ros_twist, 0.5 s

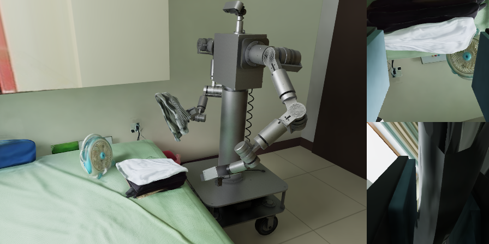R 333 -43 409, 58 73 37, -79 38 49, 13. L 376 426 257, 33 -74 -59, 94 27 20, 40. Camera 855 1408 923, -33 -88 -34, -94 35 0

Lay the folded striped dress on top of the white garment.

right_twist: {linear: {x: 0.013, y: -0.023, z: -0.044}, angular: {x: 0.20, y: 0.33, z: -0.03}}
right_gripper: {position: 0.000}
left_twist: {linear: {x: -0.005, y: 0.001, z: -0.009}, angular: {x: 0.00, y: 0.02, z: 0.02}}
left_gripper: {position: 0.040}
